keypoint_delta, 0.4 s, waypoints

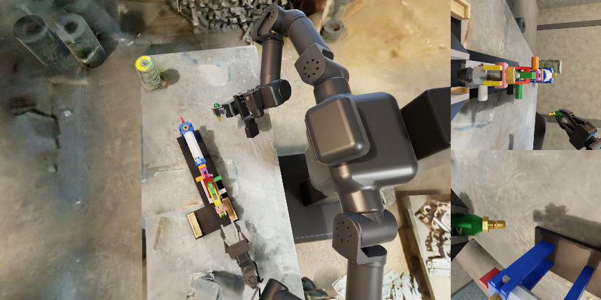R -29 1021 510, -63 73 26, -69 -37 -62, 24. L 11 1114 51, -40 19 90, 91 0 41, 37. Camera 1220, 0 95 31, 100 0 0

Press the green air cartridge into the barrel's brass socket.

R472495476431434485475456505 L500500500504500502496500498
